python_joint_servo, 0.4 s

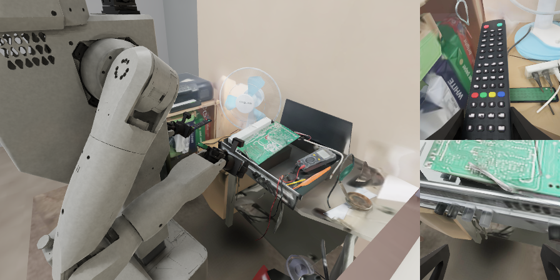R joints 40 -4 -4 137 -7 -47 0, 353 -248 80, 78 0 -63, -2 -100 -2, 89. L joints -20 3 -5 -112 -6 29 -10, 519 207 19, 90 12 -42, 4 -98 -18, 44. Camera -240 -600 638, 64 55 -54, 65 -76 0
right.servo_j([0.691, -0.061, -0.064, 2.399, -0.116, -0.814, -0.007])
right.gripper.move(0.089)
left.servo_j([-0.343, 0.044, -0.088, -1.956, -0.101, 0.506, -0.175])
left.gripper.move(0.044)

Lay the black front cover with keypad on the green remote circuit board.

right.servo_j([0.694, -0.061, -0.062, 2.396, -0.115, -0.808, -0.008])
left.servo_j([-0.291, 0.013, -0.149, -1.783, -0.095, 0.379, -0.299])
left.gripper.move(0.000)
